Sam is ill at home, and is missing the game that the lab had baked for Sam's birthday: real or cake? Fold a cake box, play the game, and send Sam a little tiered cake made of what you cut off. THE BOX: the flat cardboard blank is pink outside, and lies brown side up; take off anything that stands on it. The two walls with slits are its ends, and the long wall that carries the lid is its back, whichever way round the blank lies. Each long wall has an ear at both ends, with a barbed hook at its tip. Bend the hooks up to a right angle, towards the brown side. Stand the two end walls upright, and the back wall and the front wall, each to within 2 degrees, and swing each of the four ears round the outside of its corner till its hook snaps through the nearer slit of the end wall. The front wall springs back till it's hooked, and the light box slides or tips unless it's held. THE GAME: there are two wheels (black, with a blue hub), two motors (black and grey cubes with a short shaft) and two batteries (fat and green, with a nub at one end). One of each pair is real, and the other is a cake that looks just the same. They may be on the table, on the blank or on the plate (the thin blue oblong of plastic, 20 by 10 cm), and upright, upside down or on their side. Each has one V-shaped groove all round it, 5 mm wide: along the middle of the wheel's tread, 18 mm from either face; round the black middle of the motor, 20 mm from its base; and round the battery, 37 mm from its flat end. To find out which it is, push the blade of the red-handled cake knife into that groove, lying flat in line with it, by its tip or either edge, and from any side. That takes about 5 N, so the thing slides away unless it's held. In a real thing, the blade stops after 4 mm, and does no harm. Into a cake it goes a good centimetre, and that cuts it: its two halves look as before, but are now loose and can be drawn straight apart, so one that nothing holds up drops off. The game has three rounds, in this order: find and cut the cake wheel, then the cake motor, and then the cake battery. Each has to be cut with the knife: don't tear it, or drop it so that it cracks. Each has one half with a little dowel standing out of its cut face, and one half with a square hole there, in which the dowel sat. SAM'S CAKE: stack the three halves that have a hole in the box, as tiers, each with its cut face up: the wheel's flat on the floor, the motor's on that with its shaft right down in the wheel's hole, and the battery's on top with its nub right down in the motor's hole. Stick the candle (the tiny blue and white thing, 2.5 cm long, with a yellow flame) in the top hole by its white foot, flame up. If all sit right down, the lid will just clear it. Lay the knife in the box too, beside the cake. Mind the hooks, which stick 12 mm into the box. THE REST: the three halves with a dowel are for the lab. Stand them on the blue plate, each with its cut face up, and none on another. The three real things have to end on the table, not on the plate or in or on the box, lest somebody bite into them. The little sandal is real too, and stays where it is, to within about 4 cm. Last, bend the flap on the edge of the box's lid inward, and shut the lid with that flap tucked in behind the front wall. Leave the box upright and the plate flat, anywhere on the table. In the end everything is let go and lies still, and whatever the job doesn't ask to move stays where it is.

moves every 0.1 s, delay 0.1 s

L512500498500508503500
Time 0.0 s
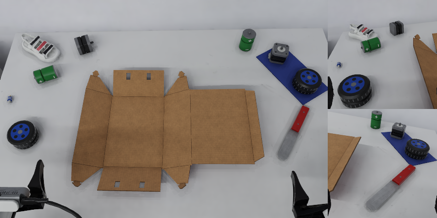C560 R574638293495528596599486510088 L426634295496520598600507503089

L523501496500515505500
L530502495497520508500
L531503494494522510500
L529502494492521512491
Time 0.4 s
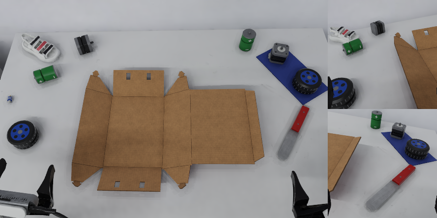C560 R574638293495528596599486510088 L433636294511523597598511486089

L527497495493520512491
L526493496493519512488
L525493497493519513492
L524495497493518514489
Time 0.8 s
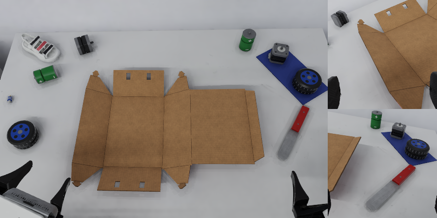C560 R574638293495528596599486510088 L442640291529537589590521462075

L523497498493517515492
L522498498494516516489
L521499498495516517492
L521501499496516519488
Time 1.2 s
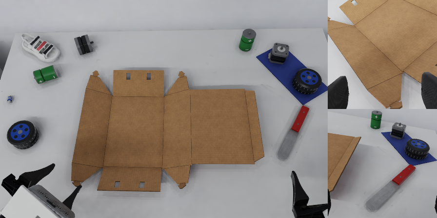C560 R574638293495528596599486510088 L449642290538551577577529443061

L520503499497515520492
L519504499498514520489
L517504500499512520492
L514505503501510521489
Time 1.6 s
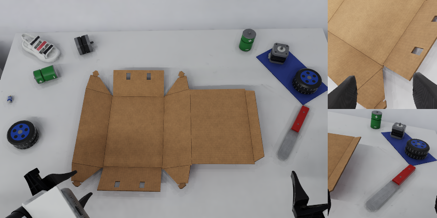C560 R574638293495528596599486510088 L456647288540565565555539427046

L512506504502510521492
L510507504503510522491
L508507504505509522495
L504501506505505516500
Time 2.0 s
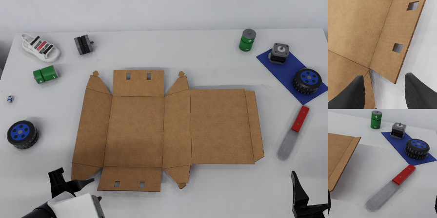C560 R574638293495528596599486510088 L461652286534574558534548419033

L501500508506504515500
L500499509507504515500
L500500508507504515500
L498497509507501512500
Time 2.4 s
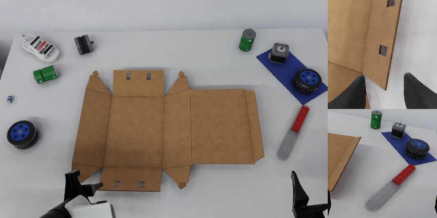C560 R574638293495528596599486510088 L464656285528578556518553417032

L497496510507501511500
L496496511508500511500
L496496511508501512500
L496496512509501513500
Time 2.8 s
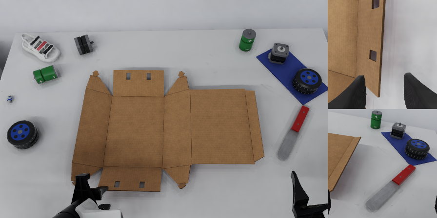C560 R574638293495528596599486510088 L466658285524580555508555417032

L496494512509501511500
L495491513508499508500
L493489513508497506500
L493487513508496504500
